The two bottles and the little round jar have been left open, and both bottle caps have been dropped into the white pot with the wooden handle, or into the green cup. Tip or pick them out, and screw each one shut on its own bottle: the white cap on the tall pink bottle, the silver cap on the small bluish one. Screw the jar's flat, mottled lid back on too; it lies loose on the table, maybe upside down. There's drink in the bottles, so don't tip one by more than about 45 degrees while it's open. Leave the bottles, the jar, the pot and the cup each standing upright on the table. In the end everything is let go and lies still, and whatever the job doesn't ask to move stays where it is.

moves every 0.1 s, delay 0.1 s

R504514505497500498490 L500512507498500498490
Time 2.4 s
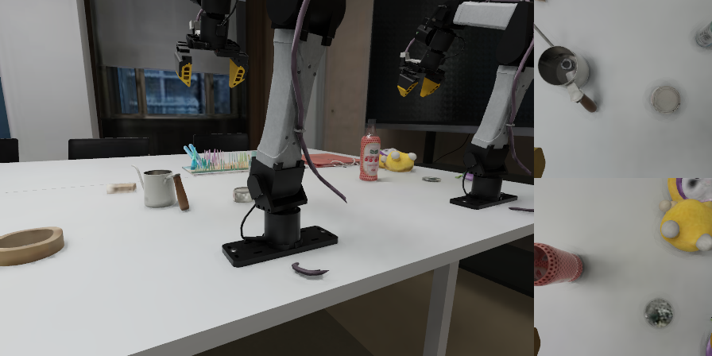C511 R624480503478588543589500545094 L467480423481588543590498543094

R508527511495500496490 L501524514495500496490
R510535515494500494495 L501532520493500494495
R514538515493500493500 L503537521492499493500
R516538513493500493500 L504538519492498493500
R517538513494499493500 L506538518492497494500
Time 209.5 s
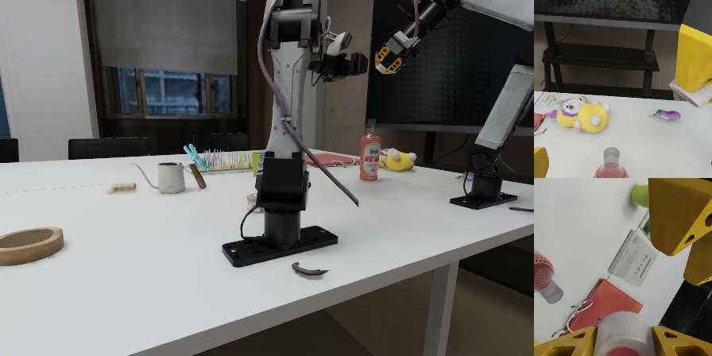C511 R586462482442573536430433524028 L569465486588513546547494412090

R496508544503506488490 L509548517498500503500
R498509534502504490490 L508543514497500503500
R501509533502504490490 L506546512497499504500
R503509535502504490490 L507545511498499504500
R501512542502505489490 L508551512498500504500
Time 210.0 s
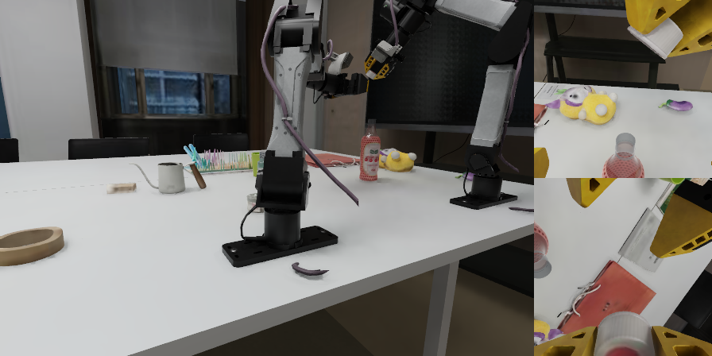C511 R583465495453579540424441527028 L572477491588514546547496412090

R501513533501504490490 L506545510497500503500
R503510524501503492490 L505548508497500503500
R505505518502502495490 L506547507498500503500
R505504518502502495490 L507553507498500504500
R504505514501502496490 L506547505496500504500
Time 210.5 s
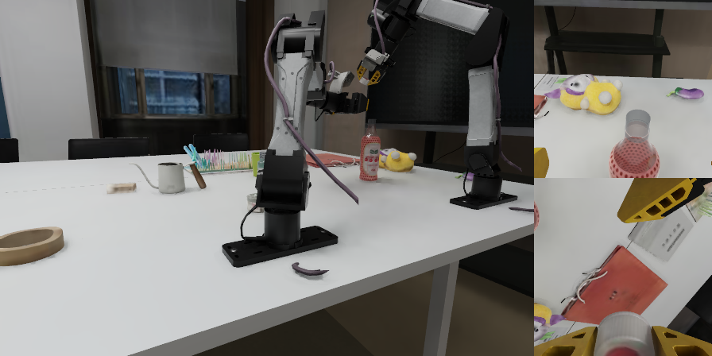C511 R582469506462583542420448530028 L575493495587515546547498412090

R503505509500501496490 L505548504496499504500
R504503505 L505547503498499503500
R504501505 L506553502498500503500
R504502504 L504549501496500504500
R504502504 L503548499496500504500
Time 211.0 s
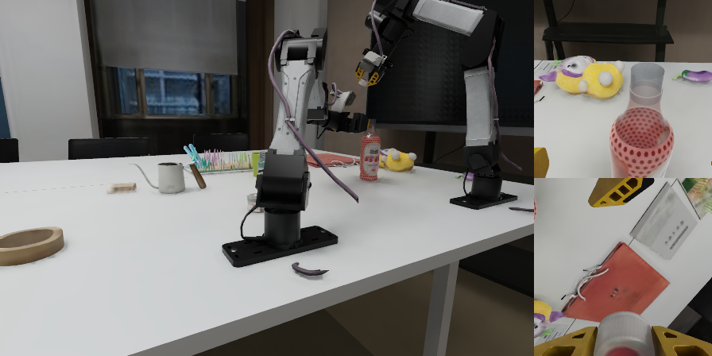C511 R582469507464583541419450530028 L576506496587518546547499412090

R504502504 L502540498499500503500
R504502504 L503539497498500503500
R504503504 L503540496497500503500
R504503504 L503535497497500503500
R504503504 L502530497497500503500
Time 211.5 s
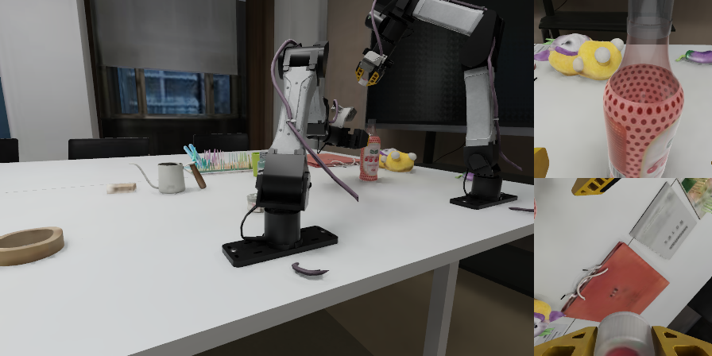C511 R582469507464583542419450530028 L577518496587520546547500412090

R504503504 L501524497497500502500
R504503504 L501522497
R504503504 L501522497
R504503504 L501525496497500502500
R504503504 L501526496497500503500
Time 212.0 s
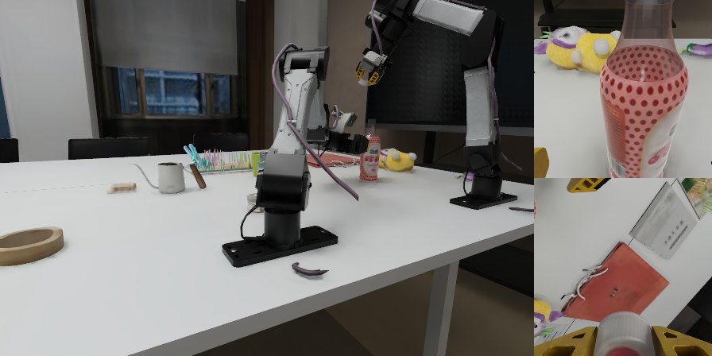C511 R582469508464583542419450530028 L577522496586520546547501412090

R503503504 L501525495497500503500
R502503502 L501522496498500502500
R501501501 L501519496
L501517497497500502500
L501516497497500502500
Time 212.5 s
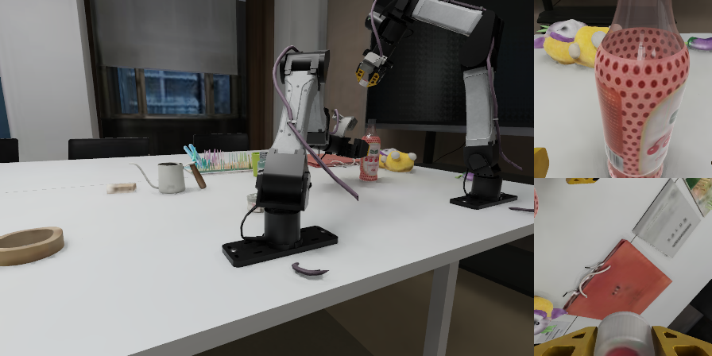C511 R583470508465584542418451531028 L577524496586520546547501412090

L501516497497500502500
L501515497497500502500
L501515497497500502500
L501515497497500501500
L501515497497500501500
L501516497496500501500
L501516497496500501500
L501515497496500501500
L501515497496500502500
L501515497497500502500
L501515497497500501500
L501514497497500501500
L501514497497500501500
L501515497496500501500
L501515497496500501500
L511517500496500501500
L521519503497500501500
L527518508497500501500
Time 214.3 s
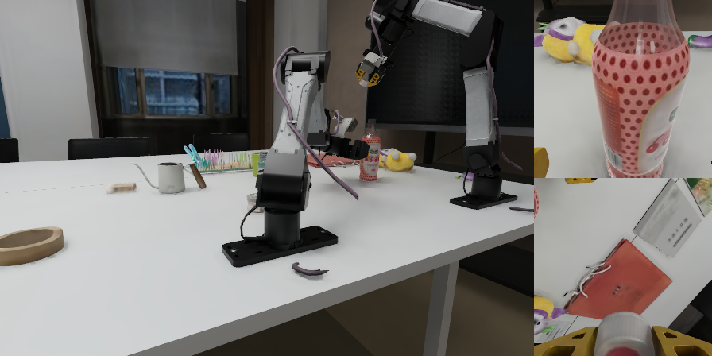C511 R583470508465584542418451531028 L579526496586521546547501412090

L526512511
L520506514
L515506513
L510507510497498500500
L509508507497498500500
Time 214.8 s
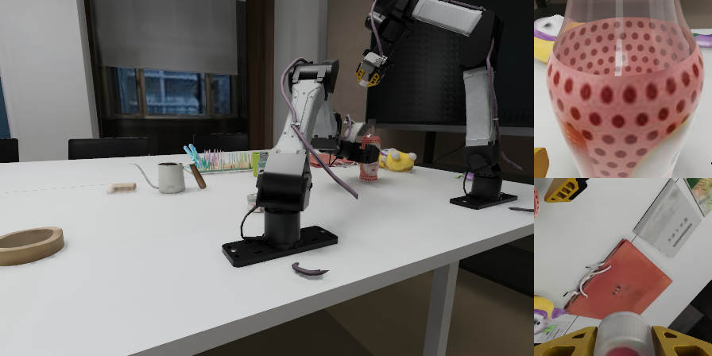C511 R583470508465584542418451531028 L588529499587522545546502411090

L509507507497499500500
L510507507
L510507507
L510508506
L509508506
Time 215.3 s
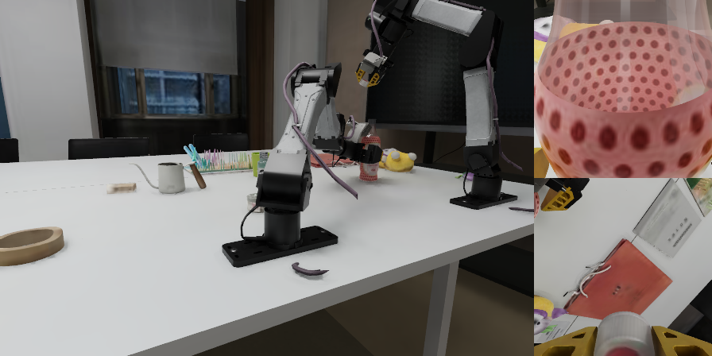C511 R583470508465584542418451531028 L591529501586522545546502411090

L507508504497499500500
L504507503
L503506503
L503507503
L502506502
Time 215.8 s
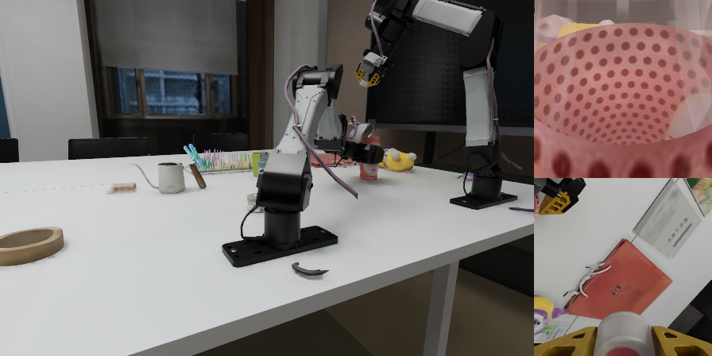C511 R583470508465584542418451531028 L592530501586522546546502411090

L502507502
L502507502
L502507502
L502507502
L502507502
L502506501
L502503501
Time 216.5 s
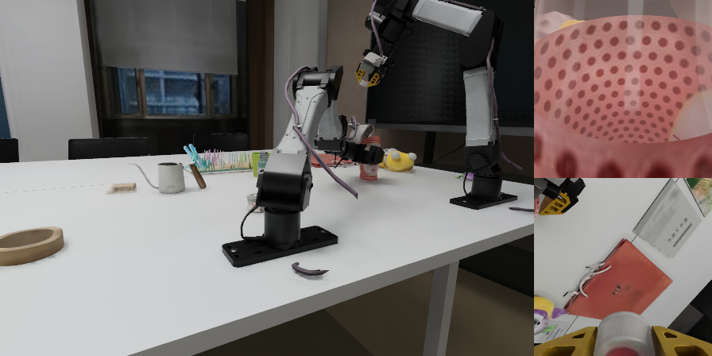C511 R583470508465584542418451531028 L593531502586523546547500412090

hold
hold
hold
hold
hold
L500500500500500500490
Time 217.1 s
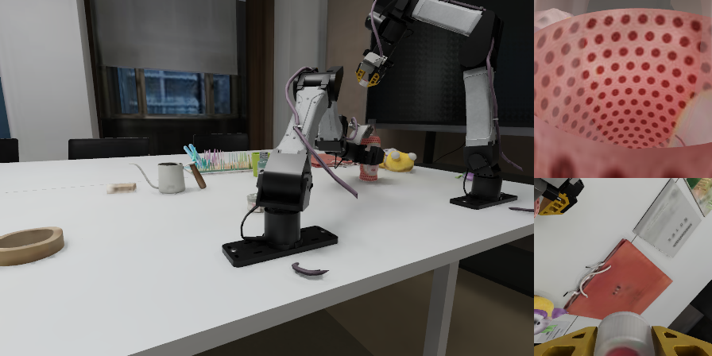C511 R583470508465584542418451531028 L593531502586523546547500412090

L500501499500500500490
L500501500500500500481
L500501499500500500481
L500501500500500500481
L500500500500500500481
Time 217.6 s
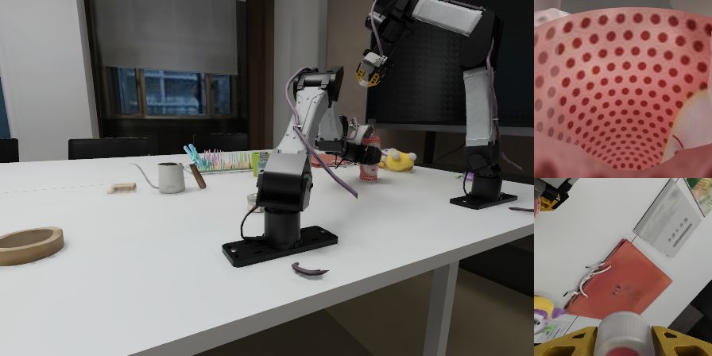C511 R583470508465584542418451531028 L593531502586523545547499412063

L499500500500500500481
L499500500500500500490
L499500500500500500490
R498493503502500502490 L499497500500500500490
R496486505504500504490 L499494500
